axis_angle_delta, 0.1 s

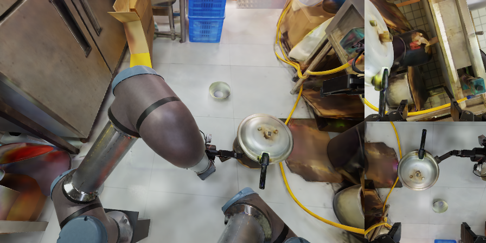R 371 -349 874, 48 -2 -88, 1 100 -2, 87. L 353 -223 404, -6 -100 -2, -27 0 96, 66. Camera 83 -3 1209, 48 7 -87, 8 -100 -4

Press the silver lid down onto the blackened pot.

left position: 0.5 2.3 1.0; rotation: 0.00 0.00 1.00 2.5; gripper: 6.6
